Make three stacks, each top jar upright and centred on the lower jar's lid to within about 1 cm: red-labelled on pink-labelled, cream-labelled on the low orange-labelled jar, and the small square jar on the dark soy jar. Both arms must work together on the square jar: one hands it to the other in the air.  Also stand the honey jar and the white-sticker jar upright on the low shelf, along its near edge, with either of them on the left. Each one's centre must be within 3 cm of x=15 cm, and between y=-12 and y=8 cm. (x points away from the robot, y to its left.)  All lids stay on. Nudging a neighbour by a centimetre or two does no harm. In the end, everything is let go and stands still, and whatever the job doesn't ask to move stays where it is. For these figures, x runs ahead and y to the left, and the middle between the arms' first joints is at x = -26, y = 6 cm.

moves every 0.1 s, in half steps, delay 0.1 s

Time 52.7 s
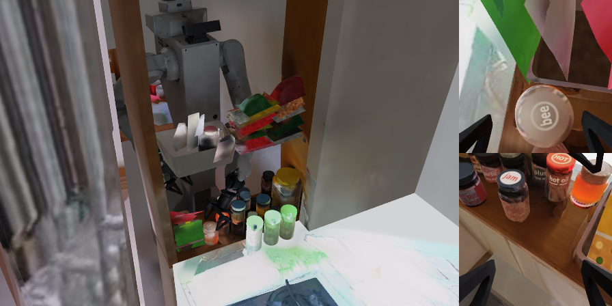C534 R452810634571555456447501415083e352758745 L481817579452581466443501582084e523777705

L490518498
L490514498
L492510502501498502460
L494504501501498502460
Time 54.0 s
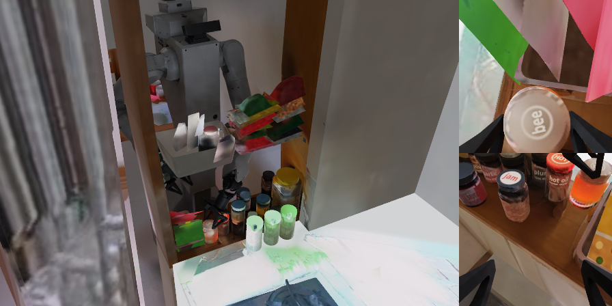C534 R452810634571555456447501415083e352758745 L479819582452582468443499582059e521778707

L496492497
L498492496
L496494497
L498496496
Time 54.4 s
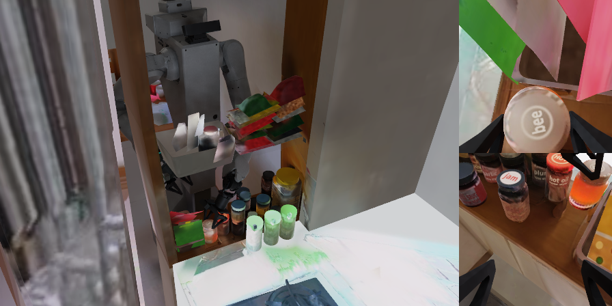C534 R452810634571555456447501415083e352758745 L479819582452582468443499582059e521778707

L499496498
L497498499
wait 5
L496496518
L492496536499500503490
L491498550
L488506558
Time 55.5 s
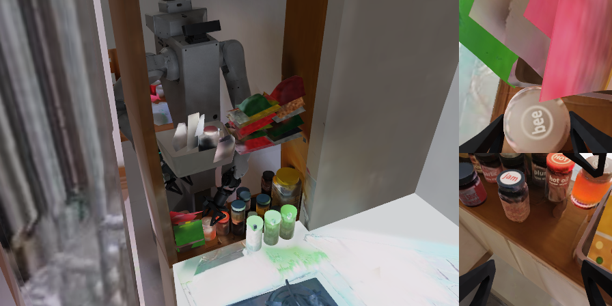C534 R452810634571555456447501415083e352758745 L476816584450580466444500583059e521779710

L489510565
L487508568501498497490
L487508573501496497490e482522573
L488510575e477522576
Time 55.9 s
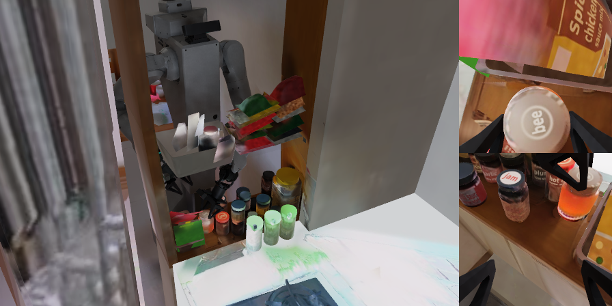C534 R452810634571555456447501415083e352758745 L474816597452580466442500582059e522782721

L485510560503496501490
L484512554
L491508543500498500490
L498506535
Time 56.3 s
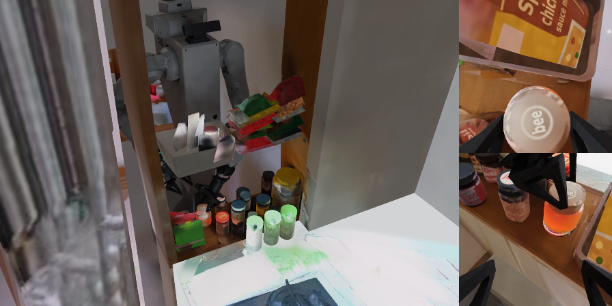C534 R452810634571555456447501415083e352758745 L471818607451580466441499581059e518785732

L499510532e477508537
L501510527502498499490e471506531
L499504514
L490506510
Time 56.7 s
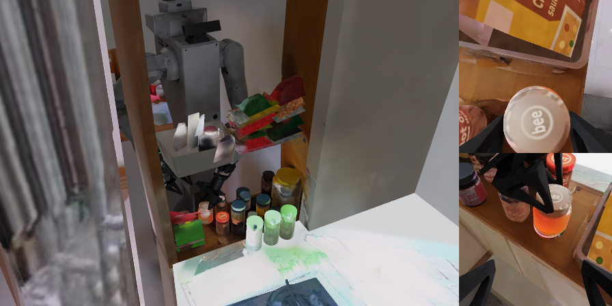C534 R452810634571555456447501415083e352758745 L473819613453581464439500579059e515786739

L493510504
L494514506e472502508
L495520507e467504511
L490520507
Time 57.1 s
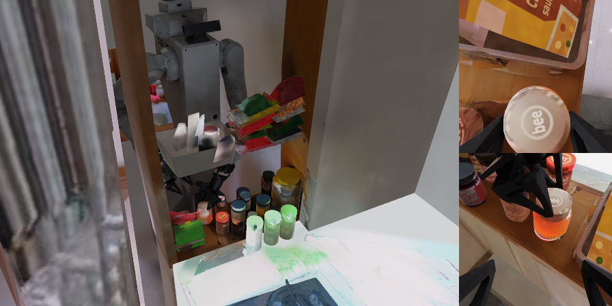C534 R452810634571555456447501415083e352758745 L472820613453580463439501579059e513787740

L491516509
L498514508
L499512507
L499512507
L498512505
L498512505
L498510505
L498510505
L498510505
L498510505
L498510505
L498510505
L498510505
L498508505
L498508505502500499520
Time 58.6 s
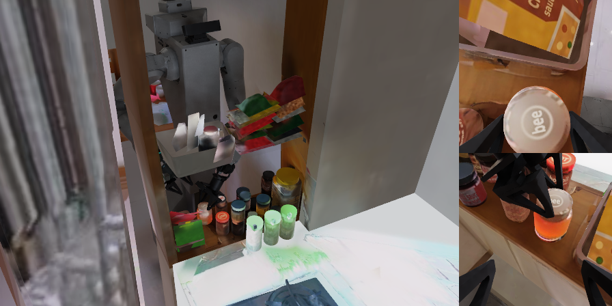C534 R452810634571555456447501415083e352758745 L472820613453580462439501579059e510787741

L498508505502500499520
L500506504502500499516
hold
L521480500498496501500e481502510
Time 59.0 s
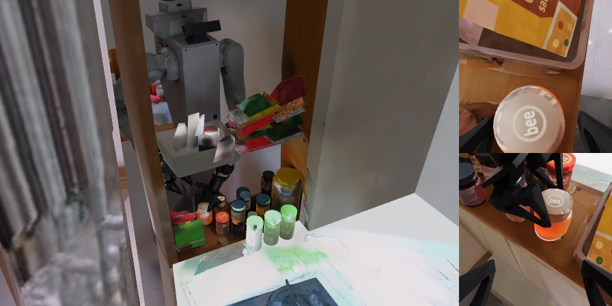C534 R452810634571555456447501415083e352758745 L471821614452580464439500580077e510787741

L535464502495492503500e478502518
L549458510492486506507
L554456516493484508507
L548468518494486506500
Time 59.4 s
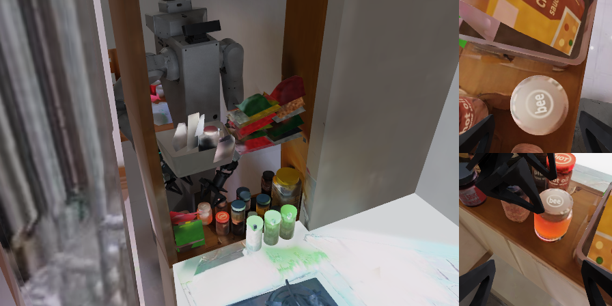C534 R452810634571555456447501415083e352758745 L475817614452578460436500577080e507787744

L555482527493486504500e482500546
L557482535492484506500e471498556
L554486542493484508500
L549492542493484508500
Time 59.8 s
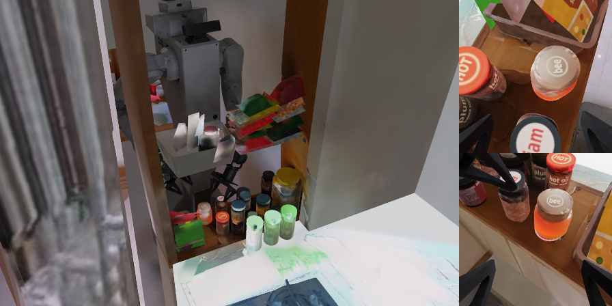C534 R452810634571555456447501415083e352758745 L489812620454574450427500568083e504787754

L555496543490482507500
L550500546492484506500
L553508549494482506500
L555504548489482506500e463486558
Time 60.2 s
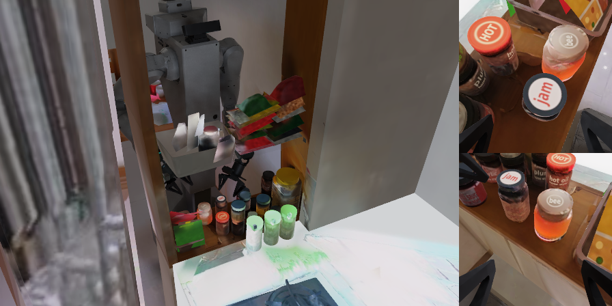C534 R452810634571555456447501415083e352758745 L500812628457568441419500559083e499786766

L551504545489482506500
L549508544493482504500
L540504537493486504500
L535498531491488505500
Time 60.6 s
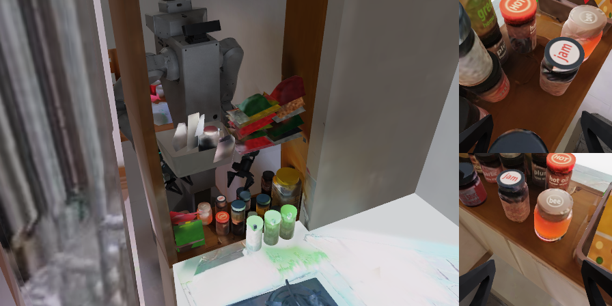C534 R452810634571555456447501415083e352758745 L510814637462563432413500549083e493783775

L533498523493490504500
L525498516496492502500
L517496511496494500500
L518494508496494500500
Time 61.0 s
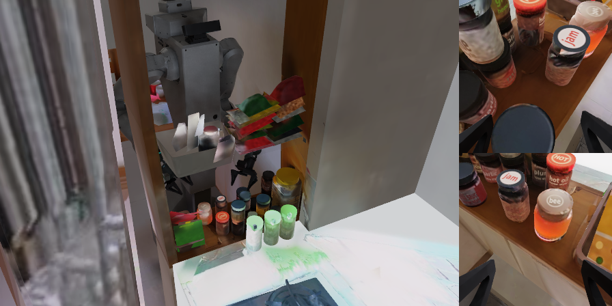C534 R452810634571555456447501415083e352758745 L515815641464560428410500544083e490782780

L519496510497494499500
L519496510497494499500
L515494508e505496513
L515496508496496502500e507496512
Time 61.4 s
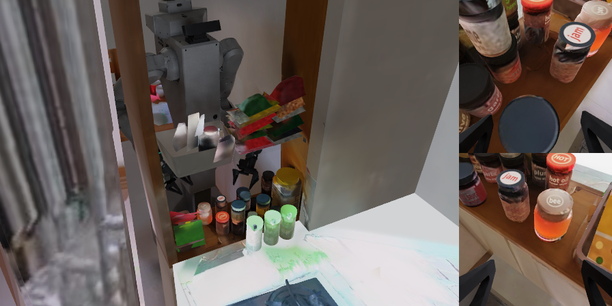C534 R452810634571555456447501415083e352758745 L518815643467558426409500541083e489781782

L516496509496496500500
L516498509
L510498506
L504494500
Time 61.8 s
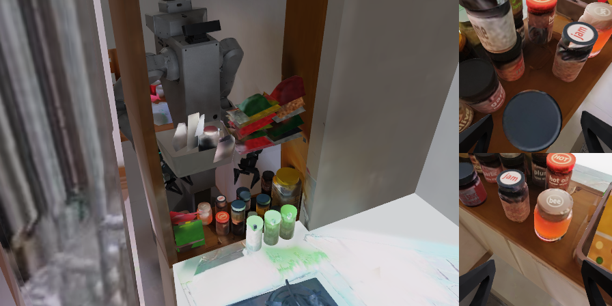C534 R452810634571555456447501415083e352758745 L519815645467557424408499539083e488780783

L506494499
L506494499
L506494499
L506494499
L506494499
L506494499
L506496499
L504496498
hold
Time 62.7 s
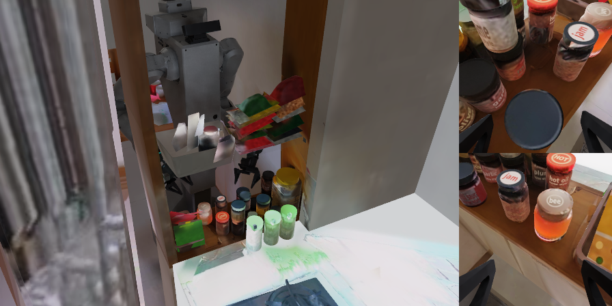C534 R452810634571555456447501415083e352758745 L520815645468557424408500539083e489780783

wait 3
L500512496
L499526489
L496534484500498500500
L496538484
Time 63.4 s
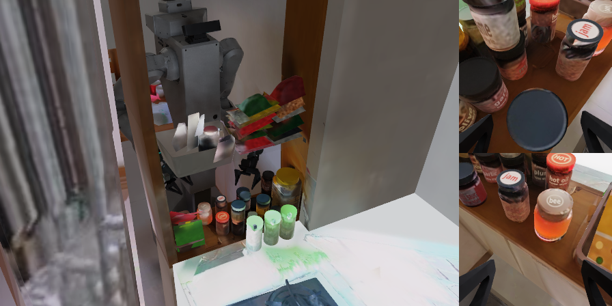C534 R452810634571555456447501415083e352758745 L521817644469557424408501538083e489781783

L494526485
L490518485
L494508489500500500467e509502495
L496502493500500500467e509502500
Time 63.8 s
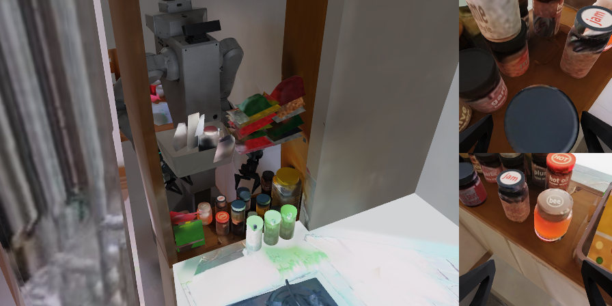C534 R452810634571555456447501415083e352758745 L520822642469557424407501538076e489781781

L499502498500500500480
L502502499500500500485
L499502498500500500485
L499502498500500500485
L500472496
L501442493500496500490
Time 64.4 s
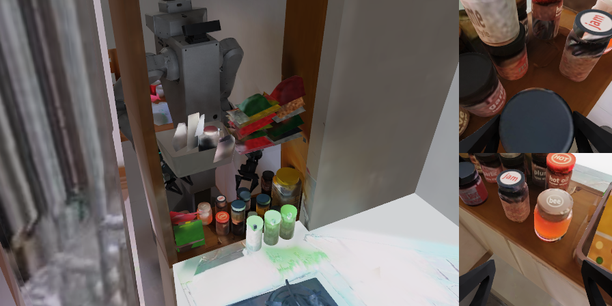C534 R452810634571555456447501415083e352758745 L519822641469557424407500538066e489781781

L503402485497492499490
L502376474496488500490
L511388465496488500490
L515406456493492499490e514514463
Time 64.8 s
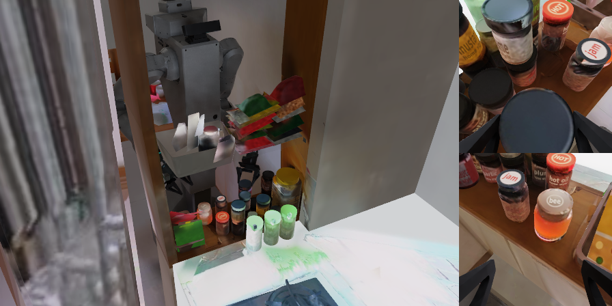C534 R452810634571555456447501415083e352758745 L522807640475559423405500531066e489781780

L510444468495496498490e518510474
L503472485
L498490496
L496494497
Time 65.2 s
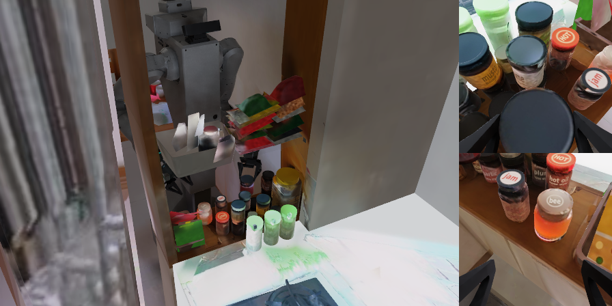C534 R452810634571555456447501415083e352758745 L523798635478558421404501528066e490783775

L496494497
L496494497
L496494497
L496494497
L496492497
L496492497
L496494497
L496494497
L496494497
L496494497
L496494497
L496494497
L499494498
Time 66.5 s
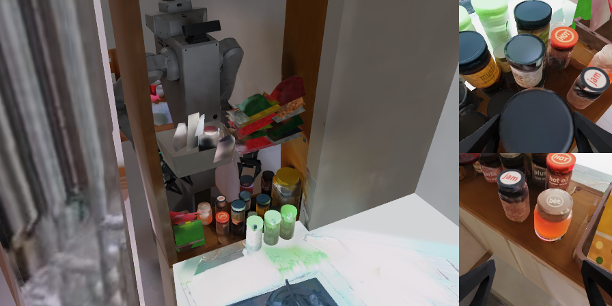C534 R452810634571555456447501415083e352758745 L523798635478558421404500528066e490783775

L499496498
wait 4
L512496484498498501490
L526494472
L540496456498494501490
L544498454497494499490
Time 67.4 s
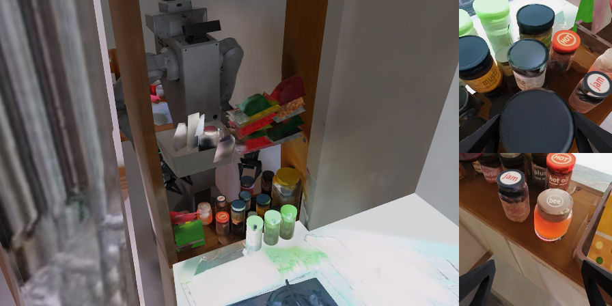C534 R452810634571555456447501415083e352758745 L524798633477557421404500528066e491784773

L539500459498494501490
L519500476
L515504481500496500490
L515510481
